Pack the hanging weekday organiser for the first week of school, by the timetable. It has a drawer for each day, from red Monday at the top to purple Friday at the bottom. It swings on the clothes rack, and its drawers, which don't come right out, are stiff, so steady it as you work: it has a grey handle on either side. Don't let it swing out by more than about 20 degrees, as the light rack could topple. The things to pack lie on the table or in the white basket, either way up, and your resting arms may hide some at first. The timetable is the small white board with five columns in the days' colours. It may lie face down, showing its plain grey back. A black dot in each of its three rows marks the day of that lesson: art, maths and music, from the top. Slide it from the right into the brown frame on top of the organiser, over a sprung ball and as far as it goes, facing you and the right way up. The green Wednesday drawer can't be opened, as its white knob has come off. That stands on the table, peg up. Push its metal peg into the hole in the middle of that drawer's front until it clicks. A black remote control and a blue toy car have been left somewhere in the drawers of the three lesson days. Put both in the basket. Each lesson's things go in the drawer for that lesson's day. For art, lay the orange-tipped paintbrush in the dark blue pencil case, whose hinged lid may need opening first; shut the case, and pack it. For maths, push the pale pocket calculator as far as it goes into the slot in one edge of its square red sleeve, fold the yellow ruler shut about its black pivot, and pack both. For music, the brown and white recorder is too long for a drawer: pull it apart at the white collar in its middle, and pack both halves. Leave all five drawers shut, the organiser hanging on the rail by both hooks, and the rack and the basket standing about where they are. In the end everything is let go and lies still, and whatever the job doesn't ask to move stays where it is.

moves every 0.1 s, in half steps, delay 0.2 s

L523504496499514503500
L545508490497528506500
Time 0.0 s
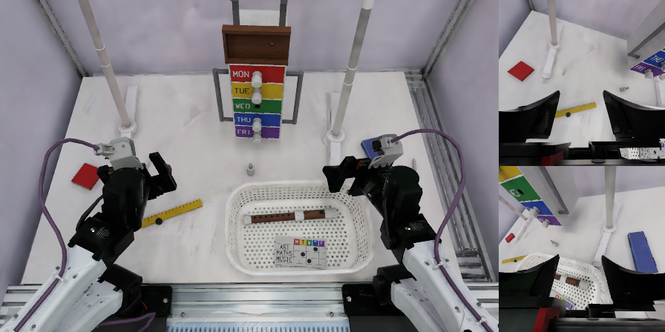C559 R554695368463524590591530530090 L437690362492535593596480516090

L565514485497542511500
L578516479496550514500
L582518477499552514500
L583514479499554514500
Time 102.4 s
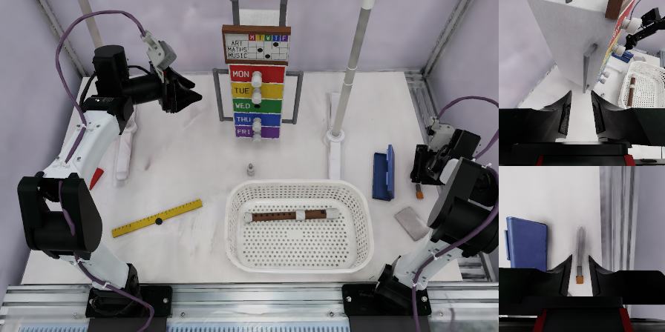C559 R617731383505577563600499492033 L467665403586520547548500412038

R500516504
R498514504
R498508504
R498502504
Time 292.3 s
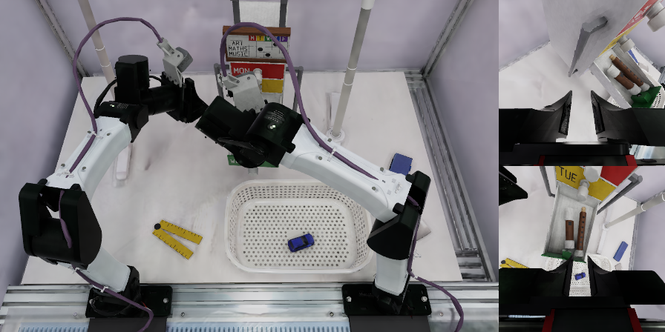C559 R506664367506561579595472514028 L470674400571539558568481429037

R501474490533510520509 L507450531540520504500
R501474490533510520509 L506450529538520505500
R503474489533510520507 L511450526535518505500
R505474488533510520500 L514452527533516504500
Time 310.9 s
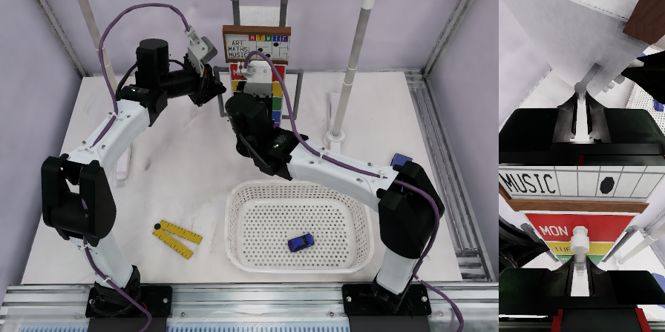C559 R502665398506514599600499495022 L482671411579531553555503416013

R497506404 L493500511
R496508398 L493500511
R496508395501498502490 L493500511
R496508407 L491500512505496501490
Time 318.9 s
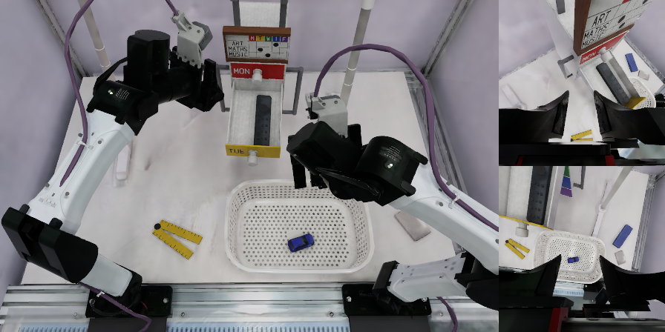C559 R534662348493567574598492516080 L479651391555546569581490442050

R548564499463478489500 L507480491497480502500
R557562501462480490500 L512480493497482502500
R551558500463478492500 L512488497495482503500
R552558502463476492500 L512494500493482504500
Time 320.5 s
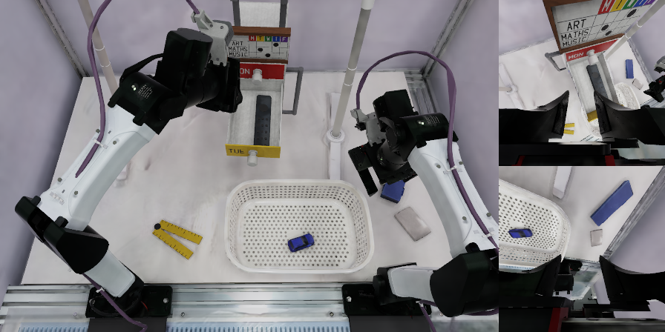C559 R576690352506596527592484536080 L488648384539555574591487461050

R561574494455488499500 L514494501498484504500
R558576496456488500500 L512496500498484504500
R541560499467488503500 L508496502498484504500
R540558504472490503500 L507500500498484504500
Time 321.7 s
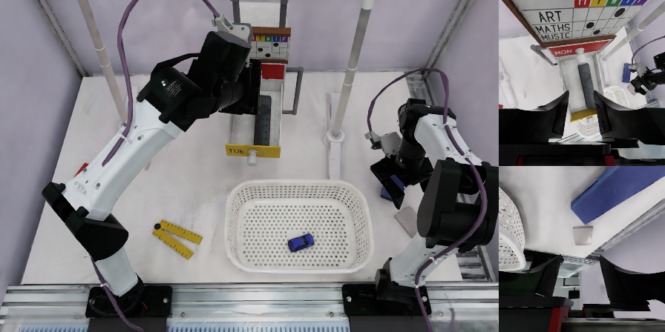C559 R599714354511599489588495548080 L497648381529560575596485475050

R511522498485498502500 L510506497496480505500
R508518498488498503500 L509510495497480506500
R506516499489500504500 L507510496497480506500
R503510498490500503500 L508516498497480506500
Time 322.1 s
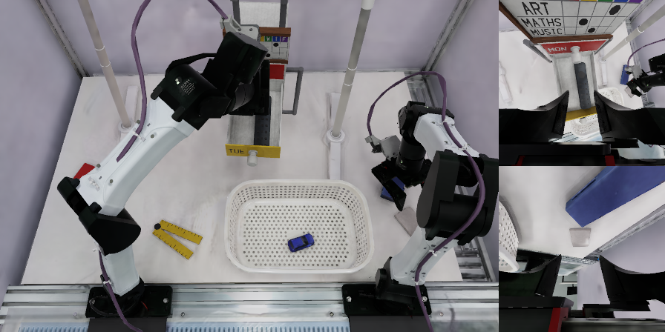C559 R601717355513598485587496549080 L501649380525562574597484481050

R502508496490500503500 L504520500497482506500
R501508497490500503500 L498516501500484507500
R499508498491500505500 L495516503501486506500
R499508498491500505500 L495512503503488505500
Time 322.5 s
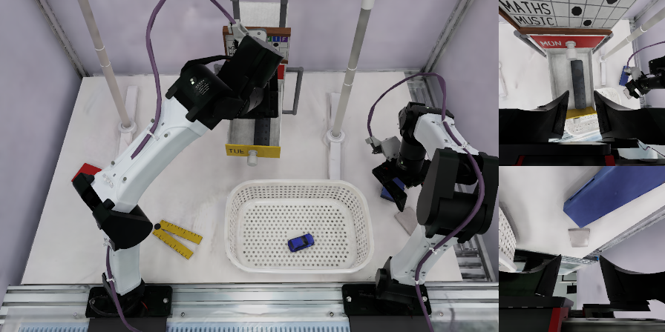C559 R601718355513598484587496549080 L504651379521565573598484486050

R499506498493500504500 L496514505503490505500
R497500499495500503500 L498520504504490507500
R496494498 L499522505504490507500
R496496498 L499514505505492504500
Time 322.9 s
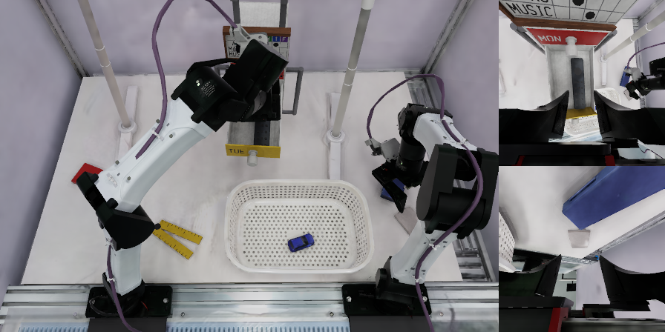C559 R602719355513597482587498550080 L505653379519566573598484490050

R495498496 L497502506506492503500
R495500496 L493494509508492502500
R496500498 L492492507508494502500
L492492507506494503500
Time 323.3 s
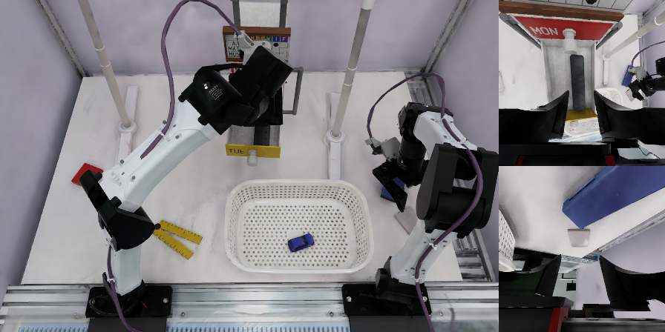C559 R602719355512597481587499550080 L505657378517567572598485491050

L491494505506494503500
L491492505506494503500
L495492503504496502500
L497494502
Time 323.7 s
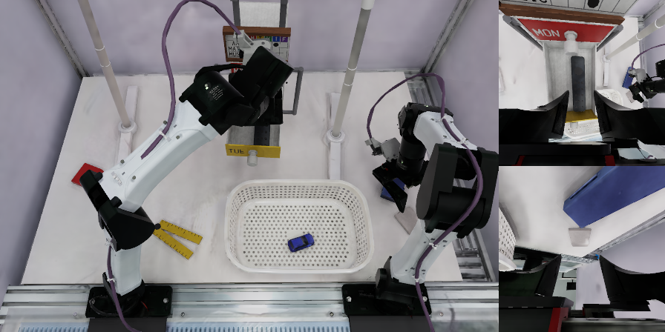C559 R602718354512597480587499550080 L505657379516566573599486492050

L498496501
L498496501
hold
hold
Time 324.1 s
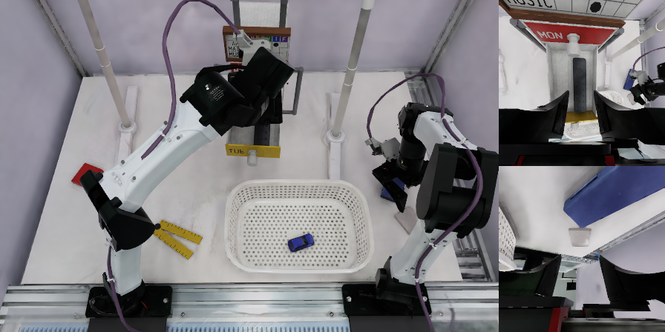C559 R602718354512597480587499550080 L504656380513565575599487493050

hold
hold
L499508498
L502508499
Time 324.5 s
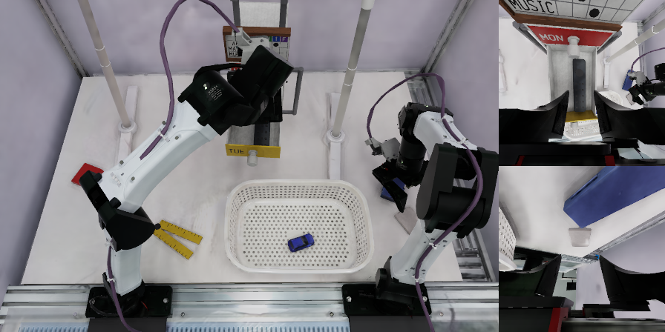C559 R602718354512597480587499550080 L504655380514564576599486493050

L502506499
L502506499
L503506501
L503504501
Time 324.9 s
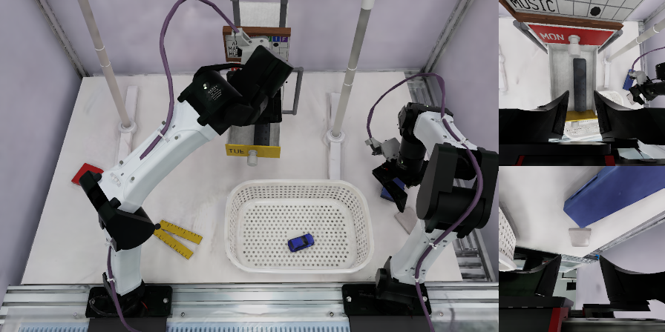C559 R602718354512597480587499550080 L504655379514564575599487493050

L503504501
L503504501
hold
hold
hold
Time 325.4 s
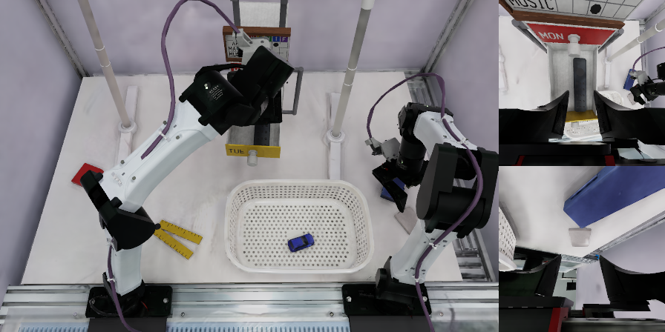C559 R602718354512597480587499550080 L504656379513565575599487494050

L498522501503500505500
L496542500506500510500
L494542501507500512500
L494526501510500506500
L497494506517500497500
L495488508517498497500
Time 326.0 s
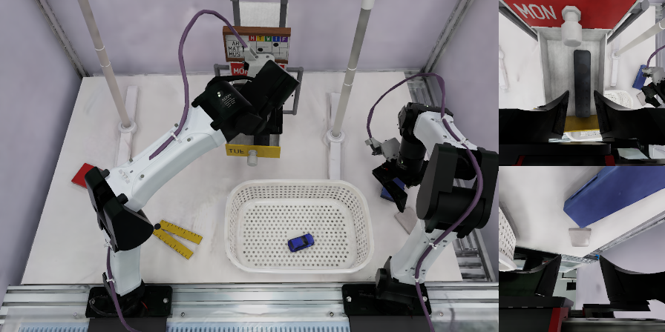C559 R602718354512597480587499550080 L504666379509569572600494494050

L492488507515498498500
L492488507513498499500
L490492503512500500500
L489494502509500499500
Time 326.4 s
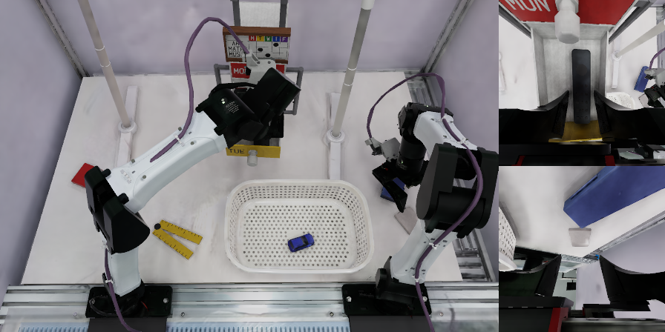C559 R602718354512597480587499550080 L505669380509567574600493494050

L488498500507500500500
L487500498507500500500
L486500496
L485498495
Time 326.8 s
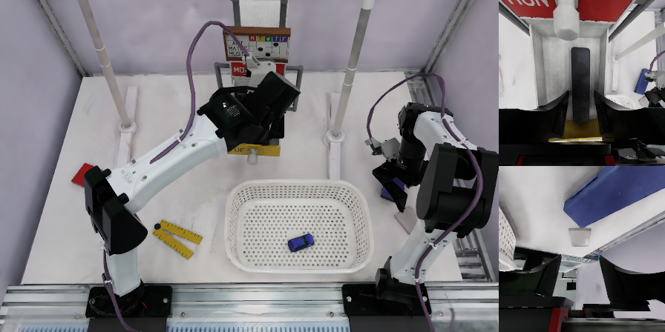C559 R602718354512597480587499550080 L506671381509565576600492495050

L485496495
L485494495
L486494492
L487494494
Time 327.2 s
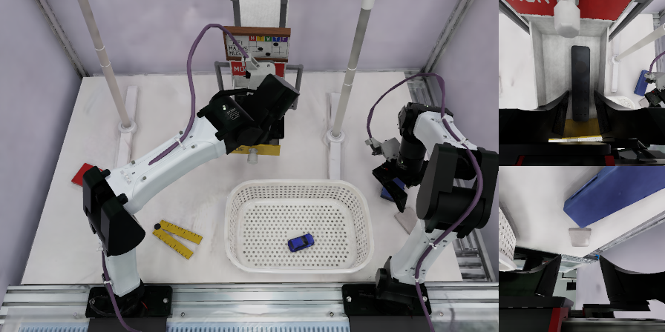C559 R602718354512597480587499550080 L506671382509563577600492495050

L488494495
L493494500
L496496500
L497496502
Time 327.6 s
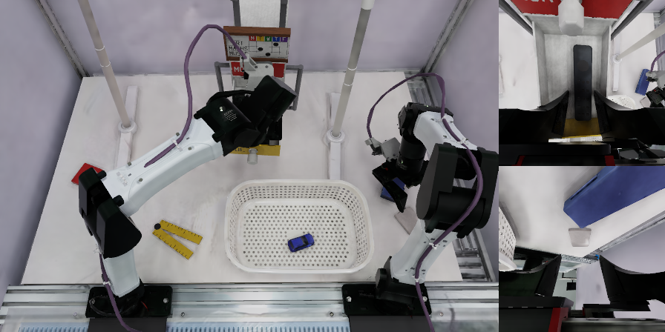C559 R602718354512597480587499550080 L504671381509563577600493494050

hold
hold
L498498501500500500492
L500498500500500500492
L500498500500500500493
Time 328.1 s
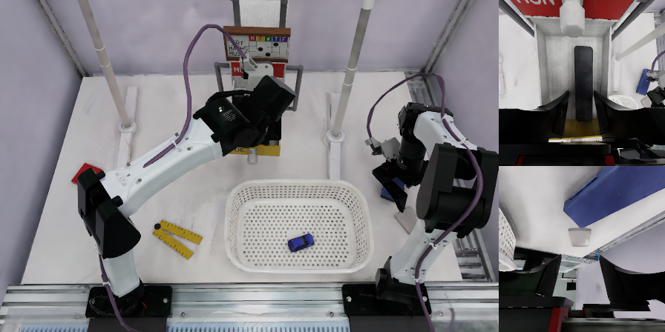C559 R602718354512597480587499550080 L504671381509563577600493494050

hold
hold
hold
hold
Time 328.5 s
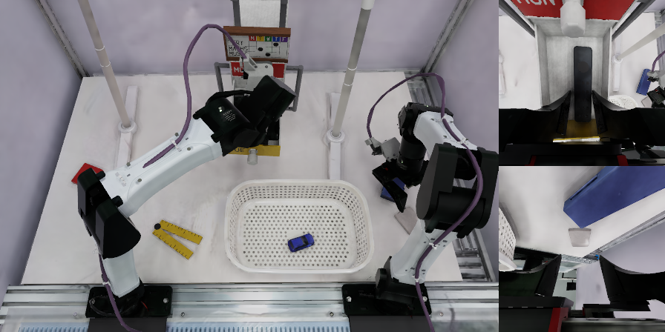C559 R602718354512597480587499550080 L504671381509563577600494494042

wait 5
L502498499500500500460
L502498499500500500460
L502498499500500500466
L501498502499500498466
L503498501501500497466
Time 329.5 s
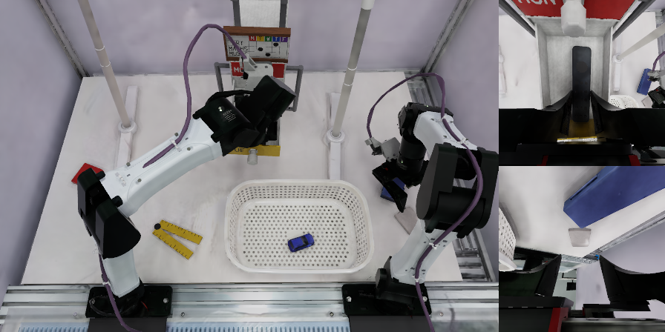C559 R602718354512597480587499550080 L504671381509563577600494494035

L504498502
L505498501
L504500502
L504500502
L504498502
L505500501
L505500501
L505500501
hold
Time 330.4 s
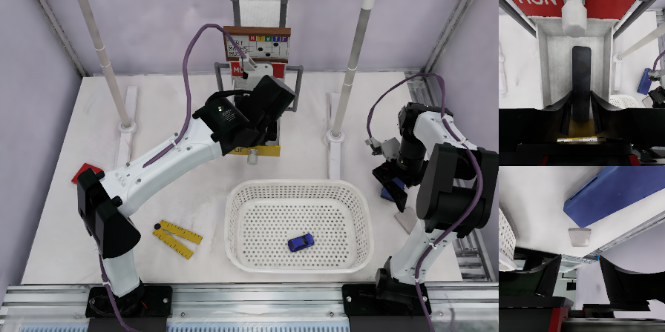C559 R602718354512597480587499550080 L503671381508563577600494494035

hold
hold
hold
L499504498
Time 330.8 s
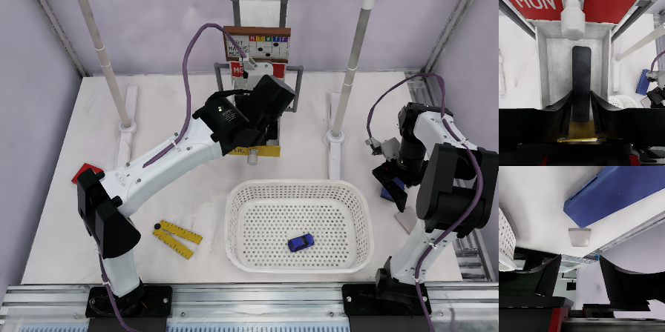C559 R602718354512597480587499550080 L504670381509563577600493494035

L499504498
L505490501489500497490
L513474502481500495490
L511460498477504493490
L501464495478506494490
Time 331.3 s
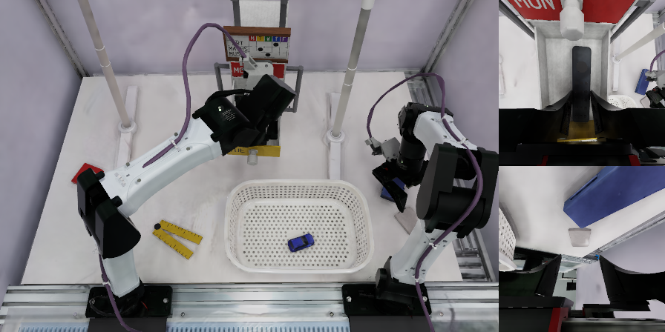C559 R602718354512597480587499550080 L504670381510563577600493494035

L485486486477508500490
L485492486480508502490
L493492488482512501490
L498490489484514500490
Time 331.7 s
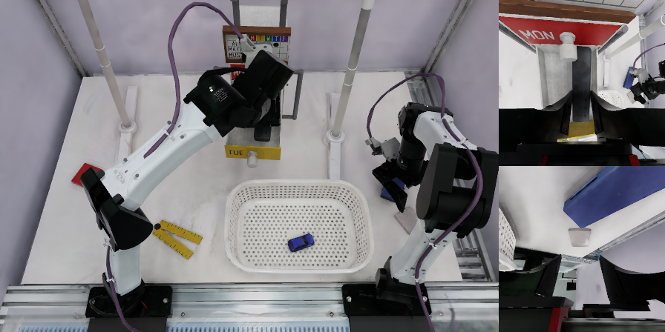C559 R602718354512597480587499550080 L506660380517567572598485491035

L500486488486518499490
L498484489486520499490
L501490486487522501490
L503494485488522503490
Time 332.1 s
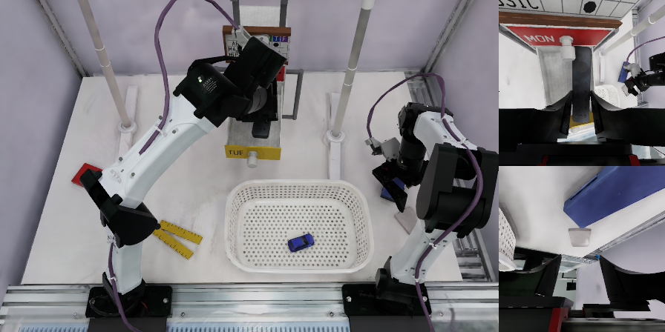C559 R602718354512597480587499550080 L506655379524569568597480486035

L506500483490524503490
L508502482492526502490
L506506490492518502490
L500506496495512503490
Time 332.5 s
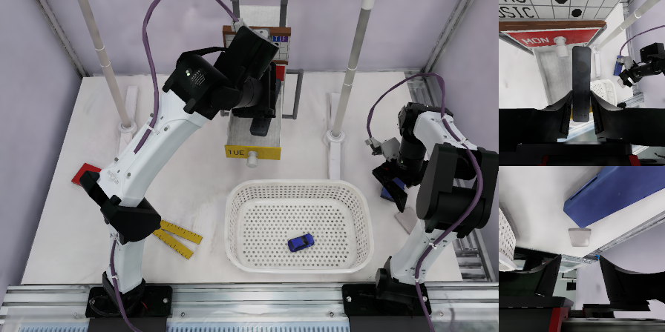C559 R602718354512597480587499550080 L506651377531570564595477479035

L497504499497506502490
L498506504
L498506504
L498506504
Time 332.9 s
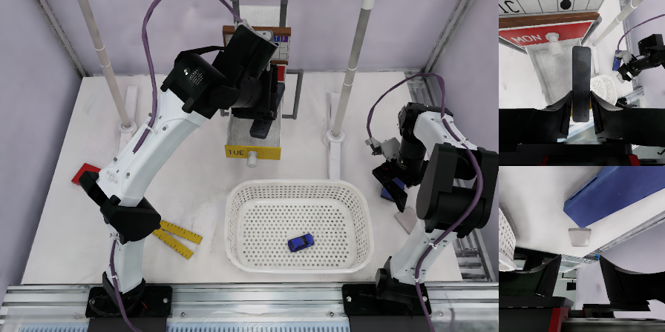C559 R602718354512597480587499550080 L507651375536572560593476473035

L498506504
L499504503
L501504502
L502502503
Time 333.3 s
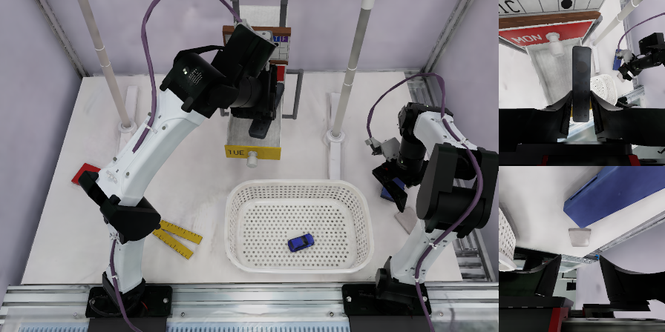C559 R602718354512597480587499550080 L507652375536572559593476472035

L501504502
hold
hold
hold
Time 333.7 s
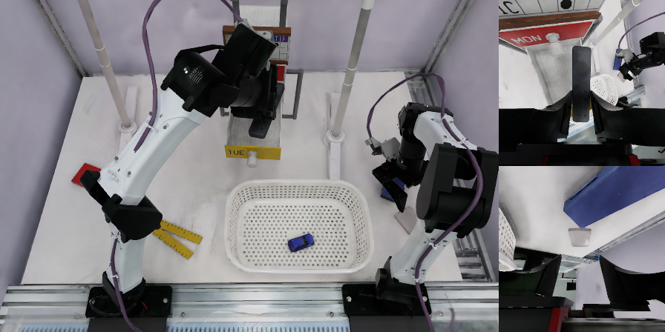C559 R602718354512597480587499550080 L507652375536572559593477472035

hold
L503492485502502499490
L506482466
L508476454503504498490
L506470443506504499490
L507462438508504498490
L502458436509504495490
L500456437510502494490
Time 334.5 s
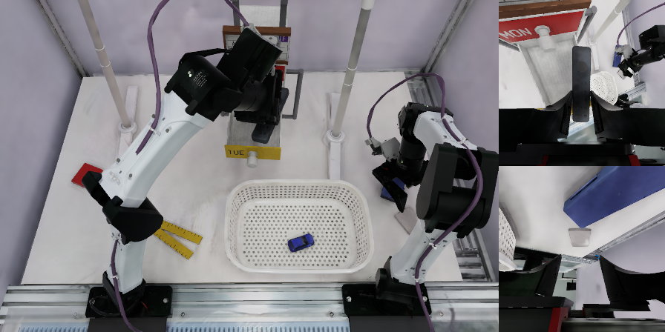C559 R602718354512597480587499550080 L509652371537573557592478469035

L499458440510502494490
L505462441511502496490
L509466444511502496490
L507478449510502497490
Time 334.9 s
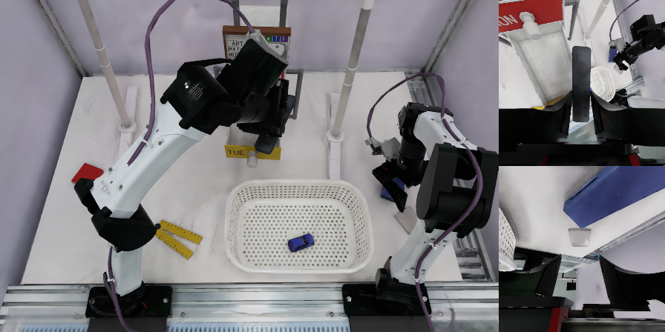C559 R602718354512597480587499550080 L511648363540571558590478463035

L506486455511502498490
L505488462510500497490
L510482466512500493490
L512482470514500492490
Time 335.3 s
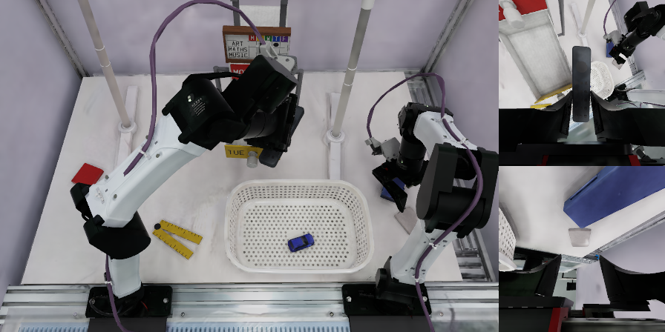C559 R602718354512597480587499550080 L514648356542571557589480459035

L513486471512500493490
L514488473512500493490
L515490475512500493490
L514498473513500495490
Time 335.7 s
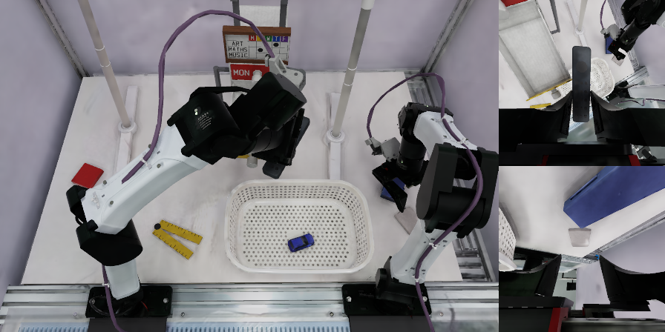C559 R602718354512597480587499550080 L516650350543570557588483455035

L514500473514500496490
L516512472515500498490
L520522472516502500490
L521540469515502503490
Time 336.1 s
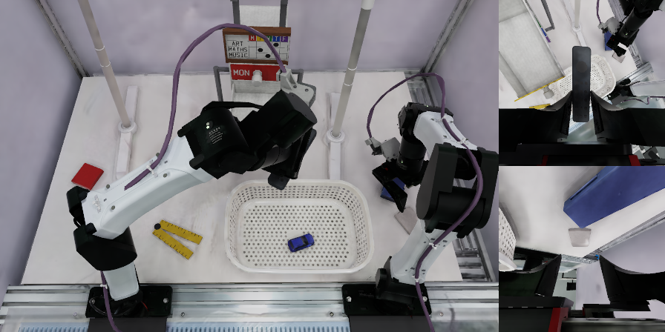C559 R602718354512597480587499550080 L519654346543570558587487451035

L524548470515504503490
L518528480515500498490
L513528483515500498490
L512530486515500498490
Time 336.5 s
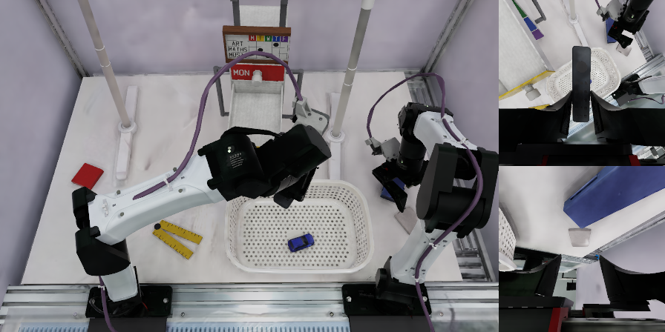C559 R602718354512597480587499550080 L523665341540571557585495447035

L509540483513500499490
L507554480513502502490
L503558482512502500490
L501546486511502498490
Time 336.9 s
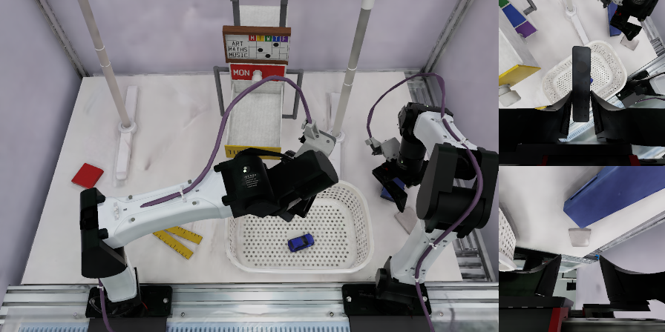C559 R602718354512597480587499550080 L525675338538572558584500446035

L495542491510500497490
L492538498509498492490
L484546500508498493490
L478550502506498494490
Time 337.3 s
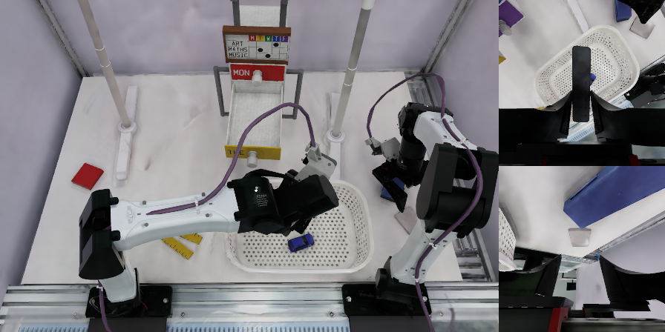C559 R602718354512597480587499550080 L524688335535574557583504444035

L480546505505498492490
L482544506504498491490
L482542506503498489490
L481544507501498490490
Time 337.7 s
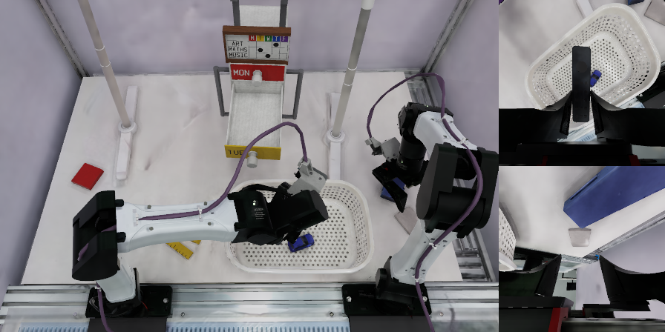C559 R602718354512597480587499550080 L521700334533575557582506444035

L481544507501498490490
L482542506499500491490
L483540507500500488490
L484538509499500487490
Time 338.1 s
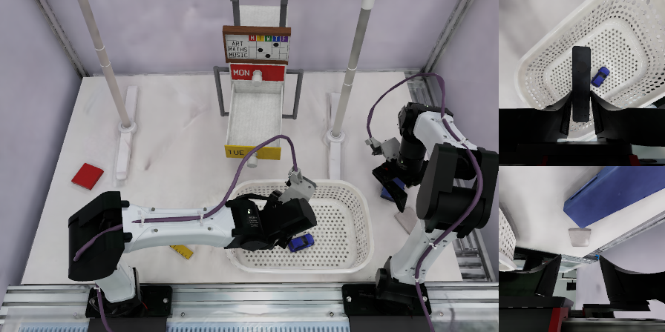C559 R602718354512597480587499550080 L516710335532576556583506444035

L487536510499500487490
L492532510500500488490
L500526507502500487490
L505526504503500489490
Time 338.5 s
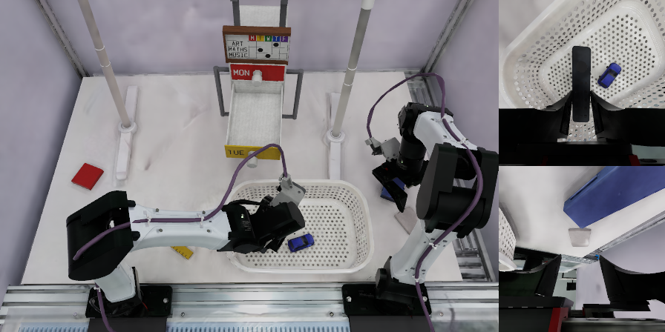C559 R602718354512597480587499550080 L513720336532577555583504445035

L504528502502500492490
L503530501503500494490
L500532500
L496528500
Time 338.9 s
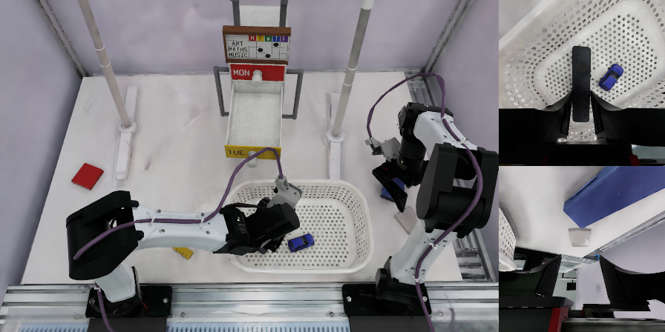C559 R602718354512597480587499550080 L513723337536575555583501445035

L496524500
L497522499
L495528499
L492532498
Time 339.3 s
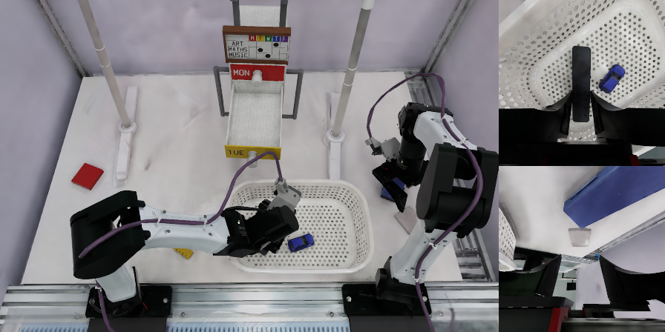C559 R602718354512597480587499550080 L514726337537575555583500444035

L490530499
L492520498
L493514500
L492512498
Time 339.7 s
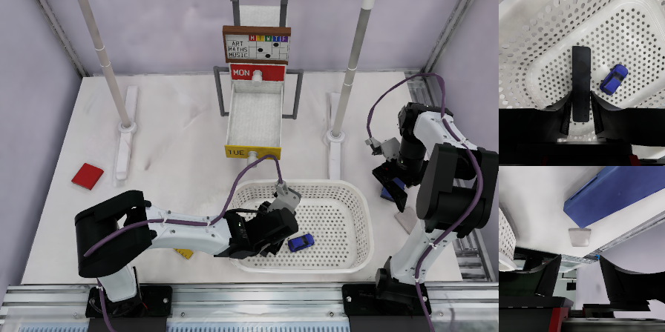C559 R602718354512597480587499550080 L514728337537575555583500444035

L492512498
L489512497
L490512499
L493506500
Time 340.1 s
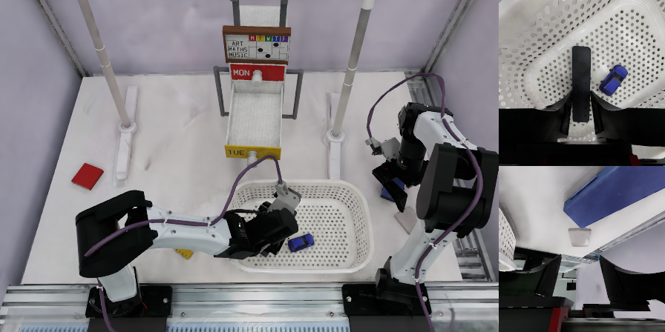C559 R602718354512597480587499550080 L514729337538574555583499444035

hold
hold
hold
hold
